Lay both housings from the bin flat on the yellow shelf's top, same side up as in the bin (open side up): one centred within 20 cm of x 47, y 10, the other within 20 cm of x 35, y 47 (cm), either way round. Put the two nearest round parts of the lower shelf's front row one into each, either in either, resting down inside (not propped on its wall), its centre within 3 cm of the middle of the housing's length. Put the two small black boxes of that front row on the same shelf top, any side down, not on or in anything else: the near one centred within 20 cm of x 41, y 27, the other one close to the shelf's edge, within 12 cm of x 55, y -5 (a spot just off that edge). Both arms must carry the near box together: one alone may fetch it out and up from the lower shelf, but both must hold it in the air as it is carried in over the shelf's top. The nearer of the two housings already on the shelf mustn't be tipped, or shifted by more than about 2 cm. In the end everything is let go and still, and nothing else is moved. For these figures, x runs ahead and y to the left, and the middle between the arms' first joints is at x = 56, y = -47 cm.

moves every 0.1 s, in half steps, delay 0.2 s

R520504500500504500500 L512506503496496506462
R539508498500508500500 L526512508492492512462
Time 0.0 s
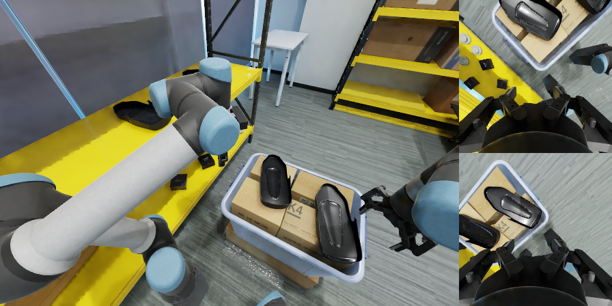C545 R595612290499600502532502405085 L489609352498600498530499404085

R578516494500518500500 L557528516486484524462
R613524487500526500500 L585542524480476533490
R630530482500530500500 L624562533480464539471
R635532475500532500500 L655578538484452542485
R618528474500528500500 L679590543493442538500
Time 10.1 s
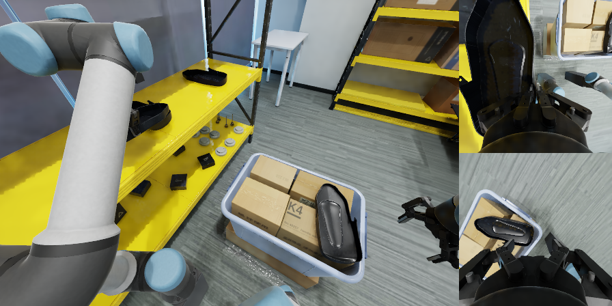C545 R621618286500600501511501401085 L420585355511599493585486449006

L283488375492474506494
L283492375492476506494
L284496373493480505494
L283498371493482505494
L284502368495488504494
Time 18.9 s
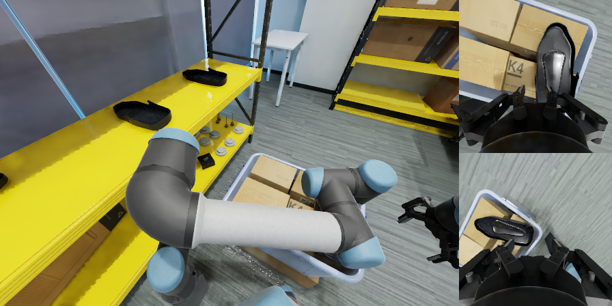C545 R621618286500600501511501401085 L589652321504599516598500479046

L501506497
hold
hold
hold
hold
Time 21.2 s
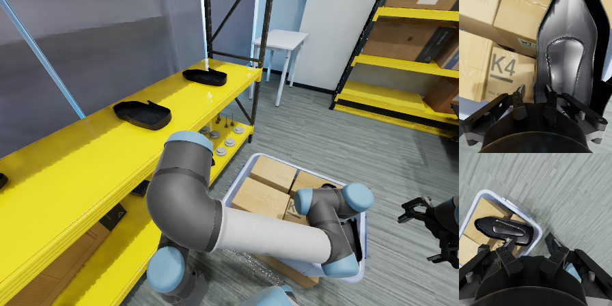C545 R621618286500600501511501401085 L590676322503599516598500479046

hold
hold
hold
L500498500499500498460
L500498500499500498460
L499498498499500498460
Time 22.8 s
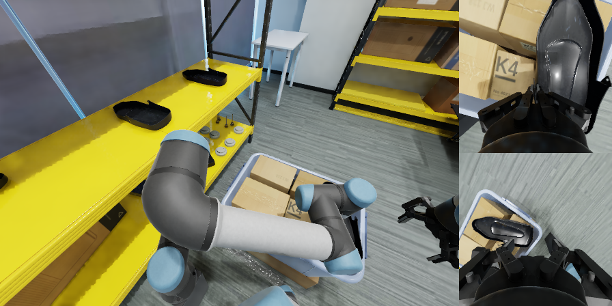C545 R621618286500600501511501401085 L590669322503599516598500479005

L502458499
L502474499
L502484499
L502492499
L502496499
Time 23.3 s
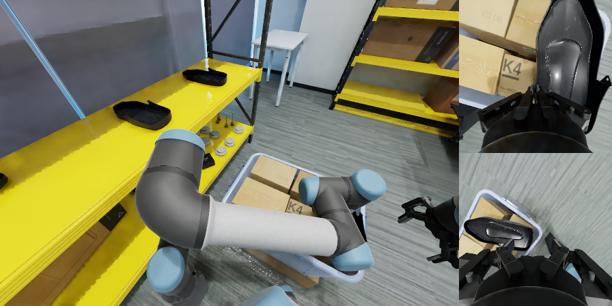C545 R621618286500600501511501401085 L589662322503599516598501479005

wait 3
L500504500
L500504500
L500504500
L500504500
L500504500
L498504501
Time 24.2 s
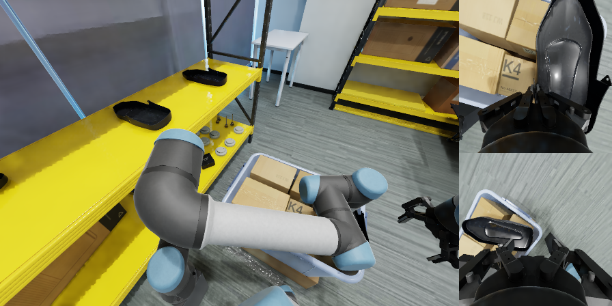C545 R621618286500600501511501401085 L590661322503599516598500479005

L485494511499502503495
L470484522496504506495
L436462548491508510495
L406440570488512516495
L375416593484516518495
L352398610480518520495
L334388620478520519495
L326382625477520517495
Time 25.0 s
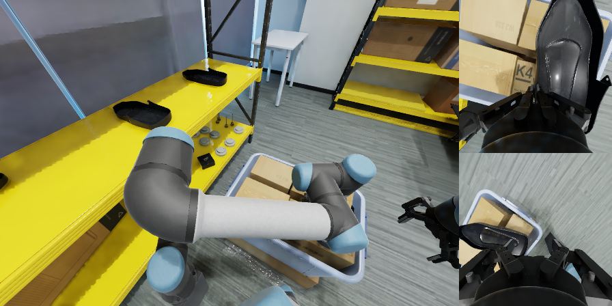C545 R621618286500600501511501401085 L580656330497599511597506475005

L320378626478520514495
L315378626479518512495
L312378623482516508495
L308380620483516505495
L303382614483514501495
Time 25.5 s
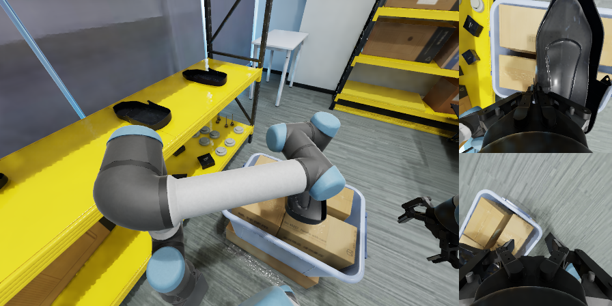C545 R621618286500600501511501401085 L551638351488599500592511463005

L299384609484512498495
L292388599485508496495
L288392590484504494496
L282398575484500489496
L275404560485498487496
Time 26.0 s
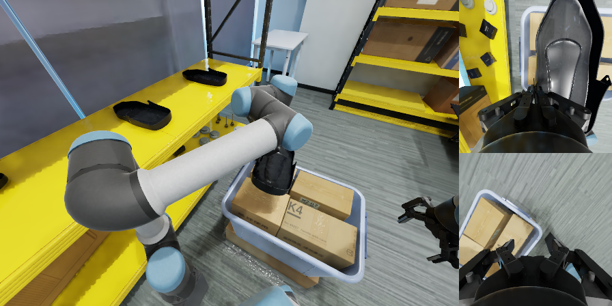C545 R621618286500600501511501401085 L525623366487599493590509457005

L273412540489494481496
L272418523491492475496
L271424501497488473496
L270428484500488471496
L269432463504488474496
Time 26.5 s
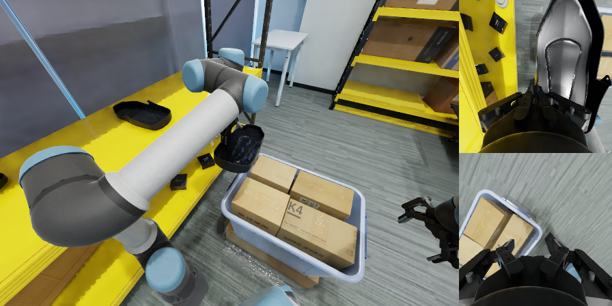C545 R621618286500600501511501401085 L491610375494599486591499458005

L270438445507488477496
L272444424508488483496
L273448408508490488496
L277452393508490492496
L282456383505490496496
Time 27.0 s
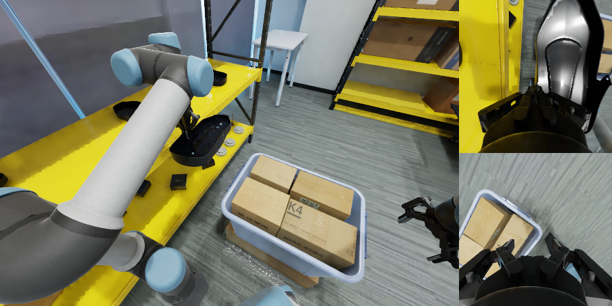C545 R621618286500600501511501401085 L453599369508599488592488464005

L286460372504490498496
L289464364502490499496
L292464356500490500496
L296466350498490501496
L300468346497492503496
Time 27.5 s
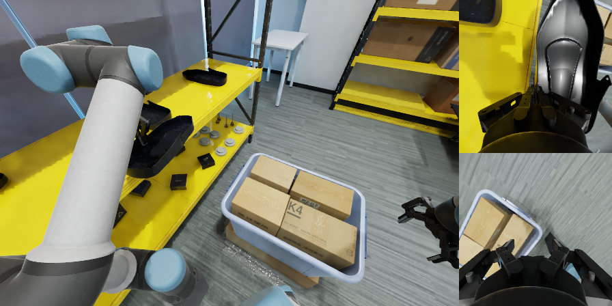C545 R621618286500600501511501401085 L420594352510599490594487468005

L303470342497494503496
L306472339
L307474336
L309478335497502503496
L310480333
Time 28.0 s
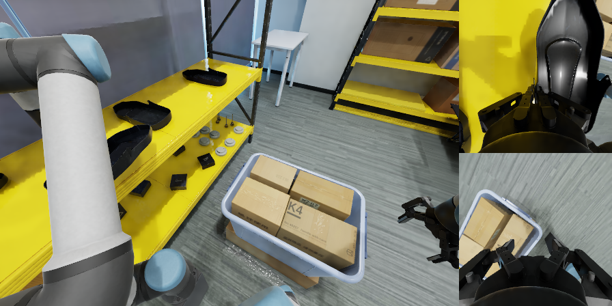C545 R621618286500600501511501401085 L393590332509599490595488472005

L311484330501508502496
L311488330503512503496
L312494328506518504496
L312498328509522505496
L314508327511526506496
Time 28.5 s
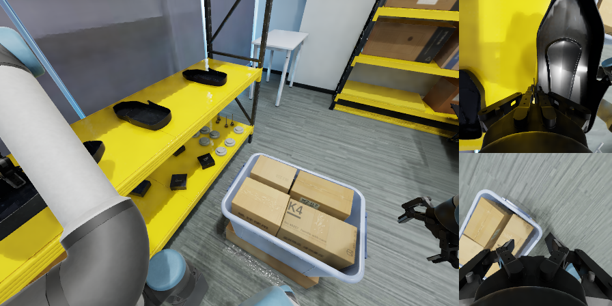C545 R621618286500600501511501401085 L361587305508599489594489468005

L315518326515528509496
L327546336517530510496
L339572344517532510496
L380598383515524509496
L420616418510518507496
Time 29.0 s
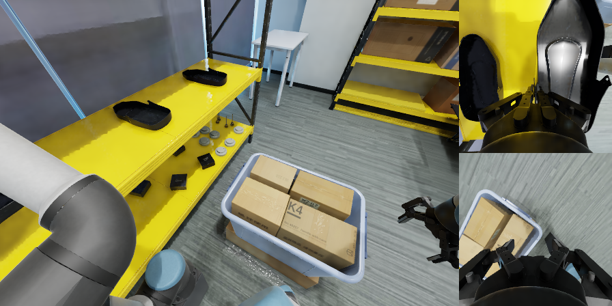C545 R621618286500600501511501401085 L336590283504600495590494456005

L454610450506510504496
L477600473503506501496
L489580485
L497564493
L500542496
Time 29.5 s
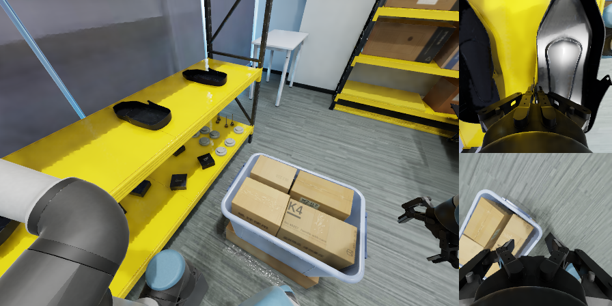C545 R621618286500600501511501401085 L324605271501600500585499448004

L503524497
L503512497
L503504497
hold
hold
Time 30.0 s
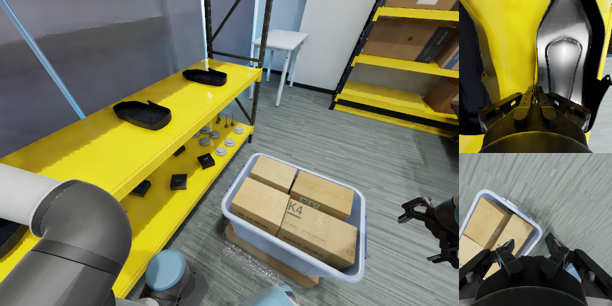C545 R621618286500600501511501401085 L323612271501600500585499448004

L501498497
hold
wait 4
L501498502500500500540
L501498502500500500540
L501478502500500500540
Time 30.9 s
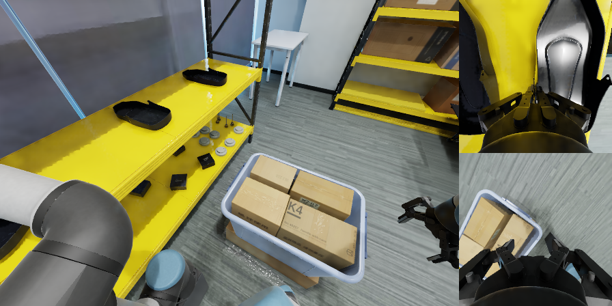C545 R621618286500600501511501401085 L324612270501600500585499448004

L500458500500500500540
L510418509497506499540
L519384518495512498533
L561382554483538490520
L599388585471562484515
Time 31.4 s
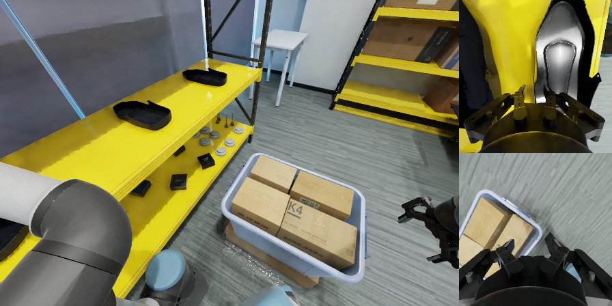C545 R621618286500600501511501401085 L324607270500600500585500447042

L638420614463584477511
L664446633459598472500
L679472642458606469500
L687490645459610466500
L689506644460610465500
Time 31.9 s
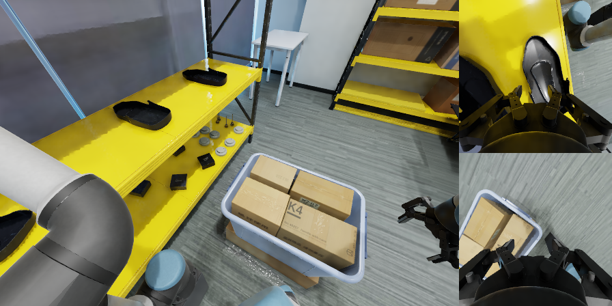C545 R621618286500600501511501401085 L340593284507599485563484424060

L688516642462608464500
L685524637465606465500
L685528635468604466500
L683532631468604468500
L682534629468602468500
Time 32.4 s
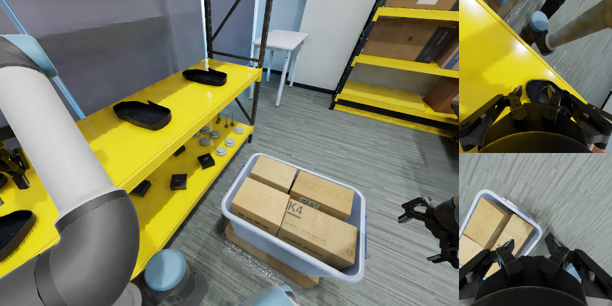C545 R621618286500600501511501401085 L368593306509592461509460409060

L684538628469602470500
L686542628468600473500
L688546629466600478500
L691550630464600483500
L690558632458596495500
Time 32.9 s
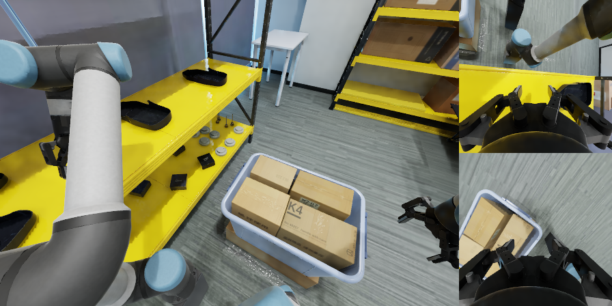C545 R621618286500600501511501401085 L395598326497584445456450425060

L692564636456594504500
L688574638452588521500
L686580638450582535500
L679588642450576551500
L673594644451570561500
